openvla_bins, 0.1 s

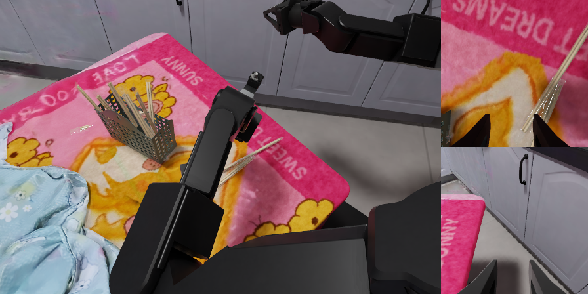R 135 -363 900, -61 -36 70, 76 -54 37, 25. L 30 -48 772, 3 14 99, 87 49 -9, 34. Camera 739, 0 -57 -82

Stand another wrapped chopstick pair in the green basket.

128 128 128 128 128 128 67 136 129 130 122 134 135 89
